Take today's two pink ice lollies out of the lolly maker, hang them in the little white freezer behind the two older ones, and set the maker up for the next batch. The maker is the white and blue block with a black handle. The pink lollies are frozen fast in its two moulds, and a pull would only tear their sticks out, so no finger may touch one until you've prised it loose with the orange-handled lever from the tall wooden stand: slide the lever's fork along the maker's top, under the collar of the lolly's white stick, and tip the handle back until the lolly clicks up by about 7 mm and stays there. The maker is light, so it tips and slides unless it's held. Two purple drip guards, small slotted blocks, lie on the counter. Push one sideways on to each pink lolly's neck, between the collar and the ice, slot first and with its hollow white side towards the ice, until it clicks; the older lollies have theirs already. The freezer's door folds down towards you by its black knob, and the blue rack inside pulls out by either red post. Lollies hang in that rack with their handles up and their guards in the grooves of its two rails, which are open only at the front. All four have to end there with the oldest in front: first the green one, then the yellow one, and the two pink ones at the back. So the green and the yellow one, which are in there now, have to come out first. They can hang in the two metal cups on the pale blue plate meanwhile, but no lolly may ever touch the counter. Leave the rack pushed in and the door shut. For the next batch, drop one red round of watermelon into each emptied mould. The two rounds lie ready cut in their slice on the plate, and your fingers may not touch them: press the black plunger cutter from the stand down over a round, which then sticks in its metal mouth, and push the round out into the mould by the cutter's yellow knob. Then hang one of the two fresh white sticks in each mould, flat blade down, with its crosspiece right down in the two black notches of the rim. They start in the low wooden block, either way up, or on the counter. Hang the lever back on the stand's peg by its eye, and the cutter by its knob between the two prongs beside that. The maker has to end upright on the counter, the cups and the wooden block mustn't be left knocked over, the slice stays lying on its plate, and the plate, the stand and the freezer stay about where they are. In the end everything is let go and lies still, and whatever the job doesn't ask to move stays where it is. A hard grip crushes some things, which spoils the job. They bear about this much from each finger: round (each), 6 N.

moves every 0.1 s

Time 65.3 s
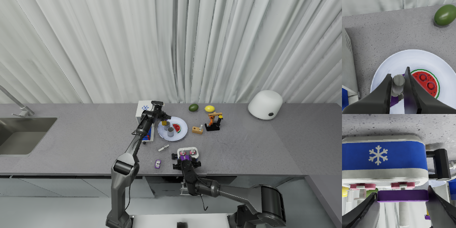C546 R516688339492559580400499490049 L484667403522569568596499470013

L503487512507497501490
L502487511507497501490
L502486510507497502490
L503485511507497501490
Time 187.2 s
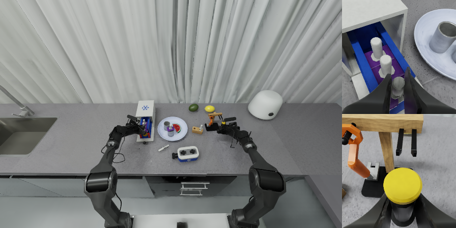C546 R584688394485558580598500519022 L450682391537565567588500452013

L501498509
L500499510
L500499507
L500499503
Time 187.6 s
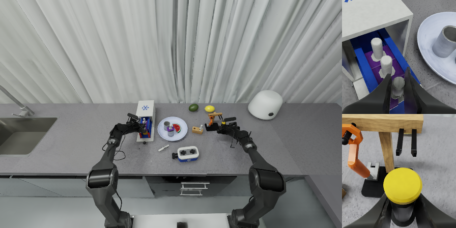C546 R584688394485558580598500519022 L449682394537565567588500452013

hold
hold
L499498503
L499498506
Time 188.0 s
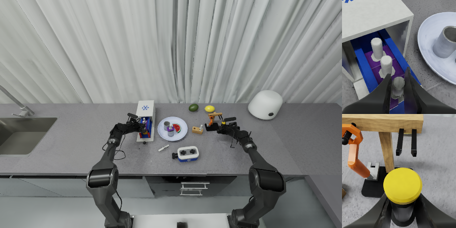C546 R584688394485558580598500519022 L449682394537565567588500452013

L499498506
L500498507
L500498507501500501490
L500497507
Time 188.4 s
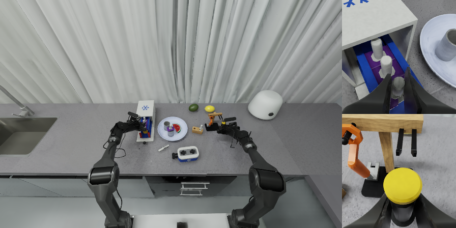C546 R584688394485558580598500519022 L449682397537565567588500452013

L500498504
L499498502
L499498500
L499498500
L500498500
L500498500
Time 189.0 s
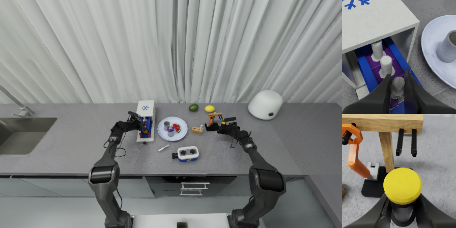C546 R584688394485558580598500519022 L449682398537565567588500452013

L500498500
hold
hold
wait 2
L500499500501499500518
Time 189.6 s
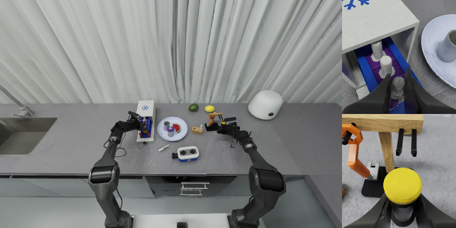C546 R584688394485558580598500519022 L449682398536565567588501452015

L499499500501499500518
L499499500501499500514
hold
L501500498
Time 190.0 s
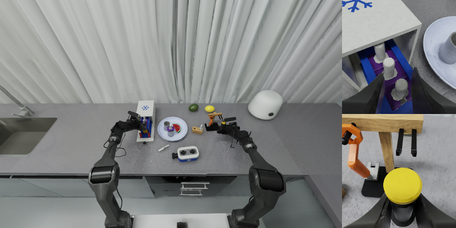C546 R584688394485558580598500519022 L449682398535564568588501453030

L501501498
L500501498
L500502499
hold
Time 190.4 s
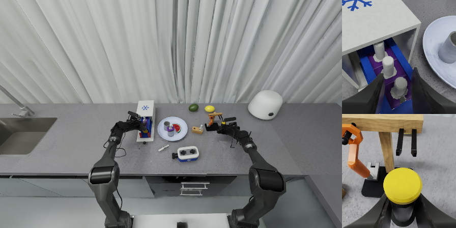C546 R584688394485558580598500519022 L449682398535565568588501453030

hold
hold
L497494494
L494489488
L489482479498496500500
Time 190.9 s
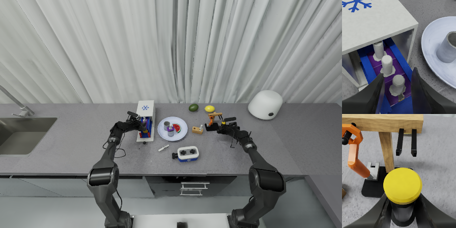C546 R584688394485558580598500519021 L449679396535564568588502453030

L484478472496492500500
L497485475494490501500
L512494481493489502500
L528503489493491502500
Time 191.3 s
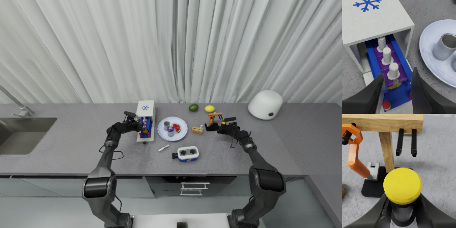C546 R584688394485558580598500519021 L449673388528567569593500462030

L538507495494493502500
L532507499496495502500
L532505503499496502500
L534503506501496502500
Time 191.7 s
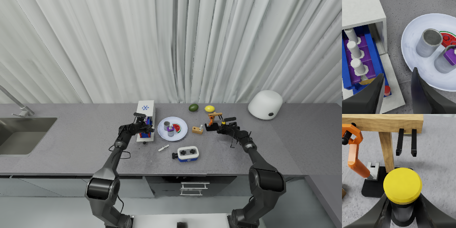C546 R584688394485558580598500519021 L462675385525572565594498466030

L534502508502496502500
L535503511503497502500
L537503513503497502500
L534502514504497503500
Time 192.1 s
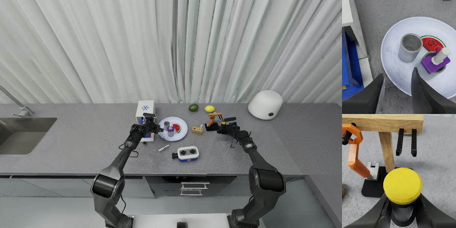C546 R584688394485558580598500519021 L473675386523572565595498469030

L533501513505497502500
L529501511506498502500
L526500510506498502500
L522499510506499502500
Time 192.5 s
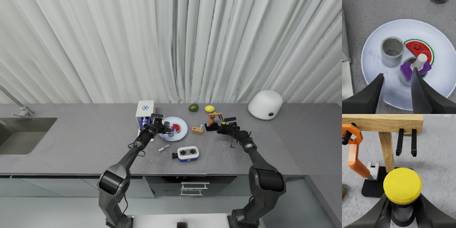C546 R584688394485558580598500519021 L484677386522571566596497472030

L515497510506499502500
L512497510506499502500
L510496510507500503500
L510496510507500503500
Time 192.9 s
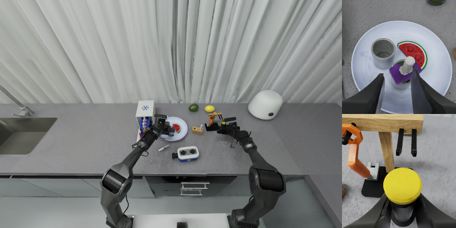C546 R584688394485558580598500519021 L490677386521570568596496473030

L509496510507500503500
L509496510506500503500
L509496510506501503500
L509496509506501503500
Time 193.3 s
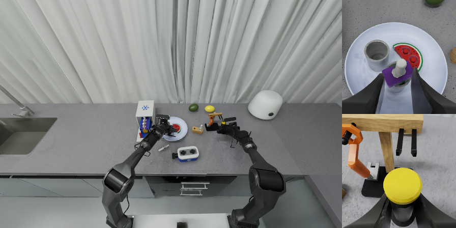C546 R584688394485558580598500519021 L493678386521570569596496474030

L505496509506501503500
L503495509506501503500
L501495510506501504500
L500495510506501504500
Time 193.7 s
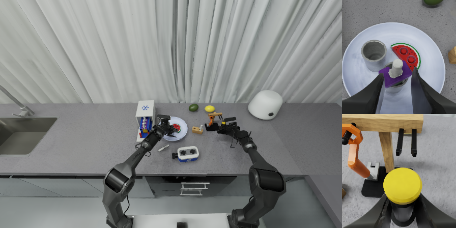C546 R584688394485558580598500519021 L494678386521569569597496474030

L500495509506501504500
L500495509506501504500
L500496507505501503500
L500497505503501502500
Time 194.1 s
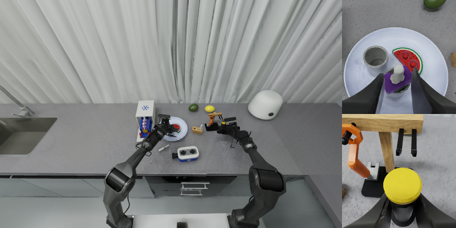C546 R584688394485558580598500519021 L494677388520567571596499473030

L500498503
hold
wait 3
L501504503
L502509505
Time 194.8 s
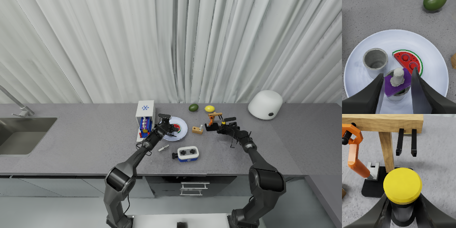C546 R584688394485559580598500519021 L494677389520567572596500473030

L502509505
L502508506
L501507506
L501507507
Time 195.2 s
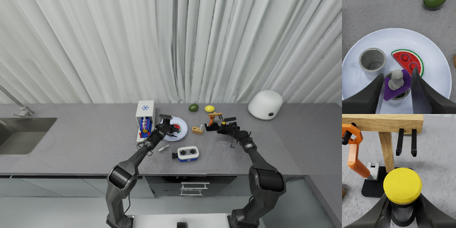C546 R584688394485559580598500519021 L495680391520567572596501472030

L500504505
L500503505
L500503506
L500503507
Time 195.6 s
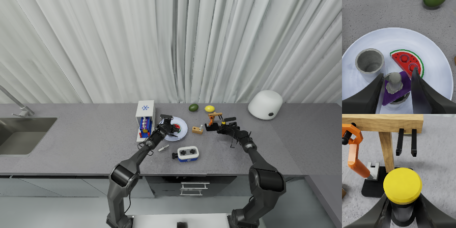C546 R584688394485559580598500519021 L496682392520567571596501472030

L499503506
L499501503
L498498502
L497497501
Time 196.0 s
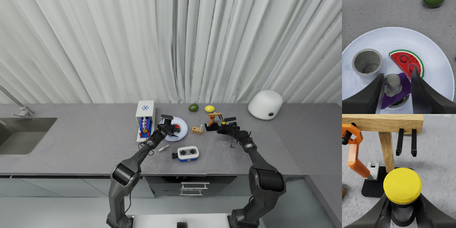C546 R584688394485559580598500519021 L497684393521567571596501472030

L497497501
L497498501
L497498501
L498498500500499500470
L499498500500500500470
L499498500500500500484
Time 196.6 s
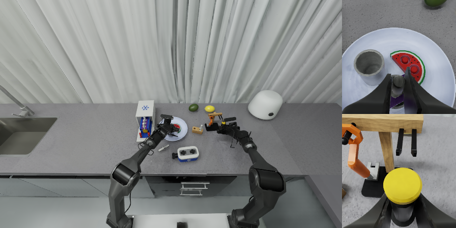C546 R584688394485559580598500519021 L496683394520567572596501472013

L499498500500500500488
L500499499500500500488
L500499499499500500488
hold
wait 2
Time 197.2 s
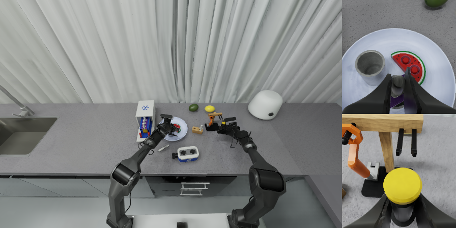C546 R584688394485559580598500519021 L496683394520567571596501472013

hold
hold
hold
hold
R490498499500498500490 L500491500
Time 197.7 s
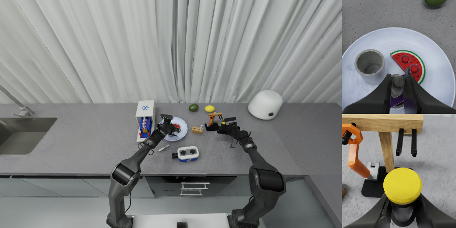C546 R584688394485559580598500519021 L496683394520567571596501472013

R481496497500496500490 L500482499
R467493494499494500490 L499472499
R458490492500493500490 L499466498
R460489492500493500490 L499468498
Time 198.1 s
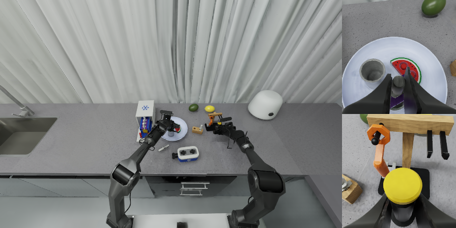C546 R575687393480560578597500525021 L496673394520567571596500472013

R460488492500493500490 L493469496500501500490
R460487493501493500490 L488471495500503501490
R460486493501493499490 L485471495500504501490
R458484494502493499490 L477469492502505500490
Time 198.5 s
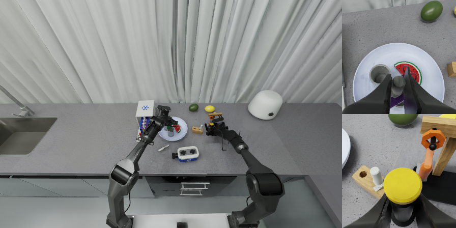C546 R561685390473561574594501533021 L493665393522568570595501470013

R458481496503493500490 L471469489504507499490
R459479497504494500490 L469472489505508499490
R460478498504494500490 L466480488505508500490
R459478497505494500490 L465487488505508500490
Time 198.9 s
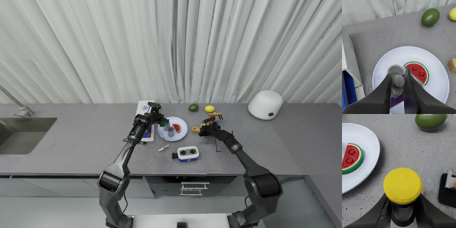C546 R548683387467562572591501541021 L481655389527565571593503462013

R461479498505494500490 L466491490505507499490
R466480498505495500490 L467501491503506499490
R471480500505496500490 L467510492502506499490
R475482501505497500490 L470516492500505499490
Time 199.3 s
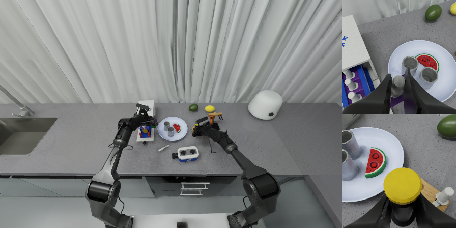C546 R537679385462561569588501547021 L467654385531563571589506456013

R484485503505499501490 L472523493499504498490
R492489504505500500490 L473528494498503497490
R497491505505501500490 L475530495497502497490
R499491506505501500490 L479531497497501496490
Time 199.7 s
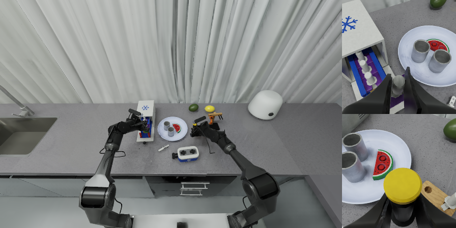C546 R534678384461561569588501548021 L457662382533565569588506452013

R499491506505501500490 L483530498497500495490
R499491506505501500490 L487527498497500495490
R499491506505501500490 L491524499497500494490
R500493505504501500490 L496518499497500494490
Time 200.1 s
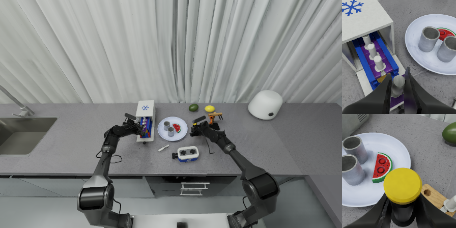C546 R534677385461559571588500548021 L450669380533565568587506452013

R500495503 L500516501498499494490
R500498502 L503516502498499494490
L505517502497499494490
L505517502497499494490
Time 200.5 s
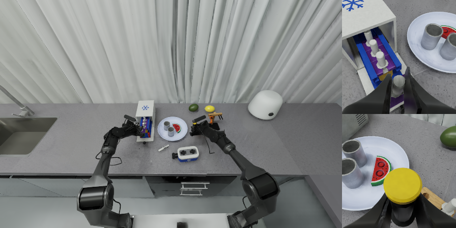C546 R534676386462558572588499547021 L449671380533565569588506452013

L505518502497500494490
L505518503497500494490
L505519503496499494490
L505517503496499494490
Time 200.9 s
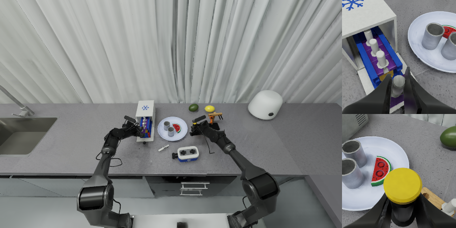C546 R534676386462558572588499547021 L449672381533564570587507452013

L505516502495499494490
L506516501495500494490
L506515501495500494490
L506515501495500494490
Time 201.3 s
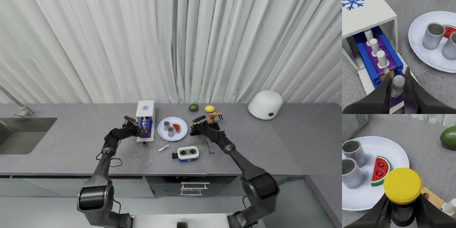C546 R534676386462558572588499547021 L449673381533563570587507452013

L506515501495499494490
L505513500495499495490
L503508500497500497490
L502503500
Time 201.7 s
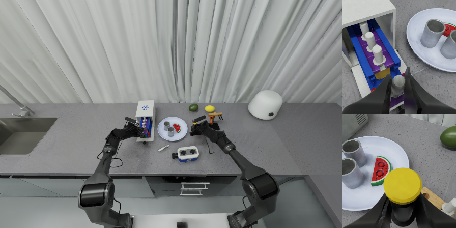C546 R534676386462558572588499547021 L450676381535565568588502452013

L502500499
hold
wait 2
R494501505 L500506505
R487502510499499500490 L498512510
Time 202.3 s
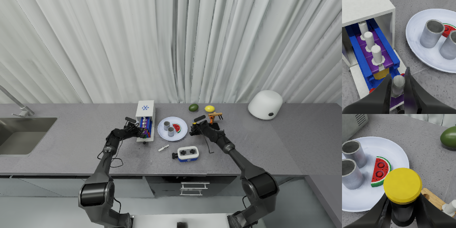C546 R533676387462558572588499547021 L450678382536565567588500452013

R477503518 L498515517
R471505523 L498514522
R477505516498499499490 L497506519
R477505516 L498498512
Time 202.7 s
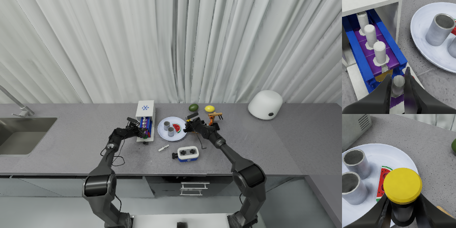C546 R524679394461559571588499548021 L450684386537566565588499452013

R474503519 L499494506
R475500520 L499494504
R473501521501500500490 L499494503
R471501521502501501490 L499494503
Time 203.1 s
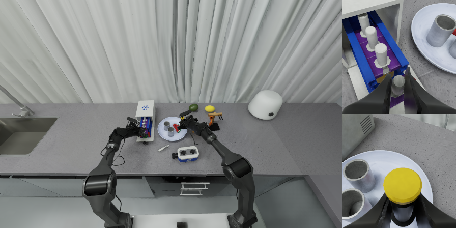C546 R514682402461559570588500548021 L450684387536566566588499452013

R476498517 L500494503
R486504511 L500495502
R494508505 L500497501
R499503502503500500490
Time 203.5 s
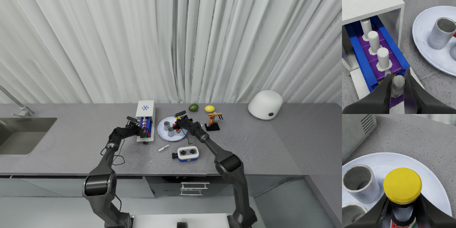C546 R508688405462560570588500547021 L450683388536565567588500452013

R501495501504500501490 L500499502
R502489499504500500490 L500499505
R502487499503500500490 L500500504
R502487498 L500501502
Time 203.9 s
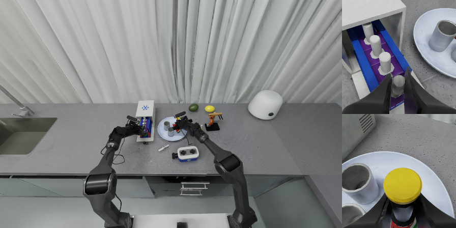C546 R508689406462560571588500547021 L449682389536565567588501452013

R502487498503500500490
R502487498
R501489498 L501501502
R501491499 L500501505
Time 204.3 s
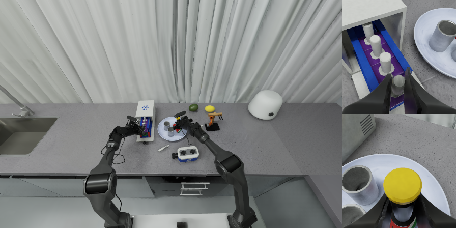C546 R509687406462558572588499547021 L449682390536565567588501452013

R500495500 L500500504
L501499502
hold
hold
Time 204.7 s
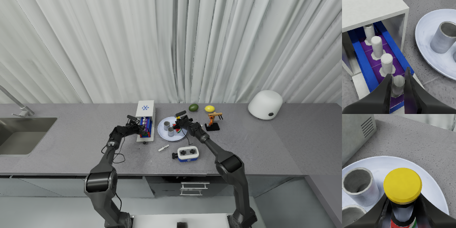C546 R509686406462558572588499547021 L449683391536565567588500453013

L500499503
L500499507
L500498510
L501499510
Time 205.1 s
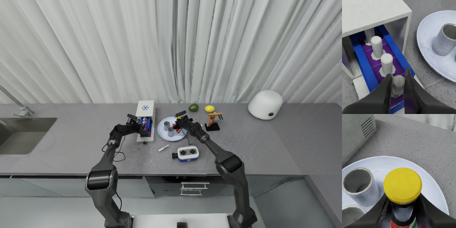C546 R509686406462558572588499547021 L449683393536565567588500452013

L500499507
L500499503
hold
hold
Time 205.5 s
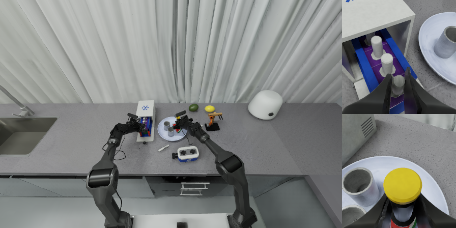C546 R509686406462558572588499547021 L449683394536565567588500453013

hold
L500498502
L500498505
L499498508
L499498509
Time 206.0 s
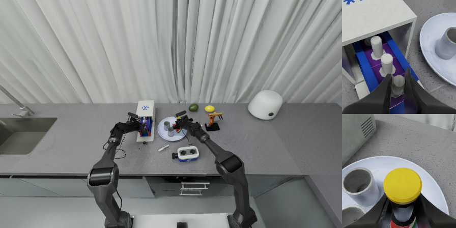C546 R509686406462558572588499547021 L449683396536565567588500452013

L499498506
L500498503
hold
hold
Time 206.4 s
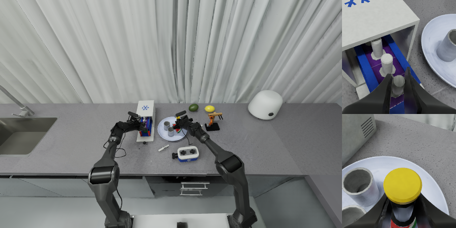C546 R509686406462558572588499547021 L449683397536565567588500452013

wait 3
R500506499 L500499499
R500510499499500501490
R500514499
R500517499498501502490
R500514500
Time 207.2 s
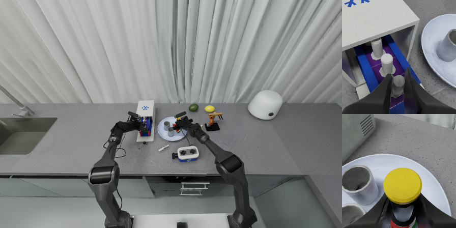C546 R509688406462557572588499547021 L449683397536565567588500452013

R500510500
R500507499 L500499502
R500506499 L500499505
R500505499 L500498508
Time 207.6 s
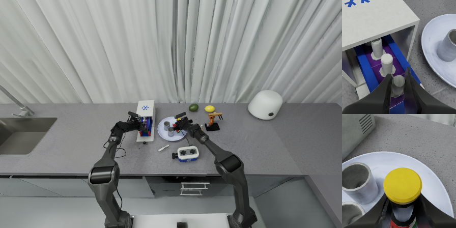C546 R509690406462558572588500547021 L449683398536565567588500452013

R500504499 L499498511
R500506500 L500498509
R500507500 L501498505
R500508500 L501498503
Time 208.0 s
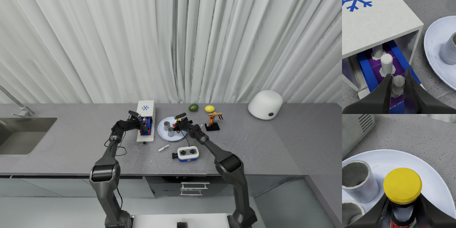C546 R509691405462558572589501547021 L449683400536565567588501453013

R500509500 L500498502
R500509500 L500499502
R500509501 L501498502
R500506501 L501499501
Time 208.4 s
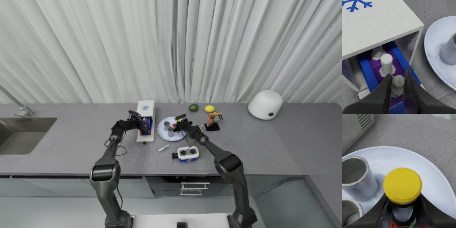C546 R508693405461557572589501546021 L449682400536565567588501452013

R500505500
R501505499
R501505499
R501505499
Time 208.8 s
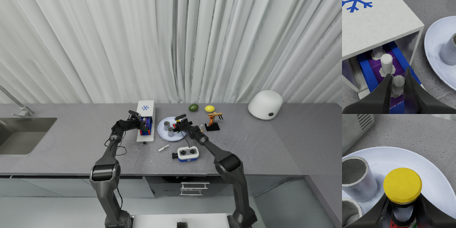C546 R508694406461557572589502546021 L449682400536565567588501452013

R501504499
R501504499
R501503500
hold
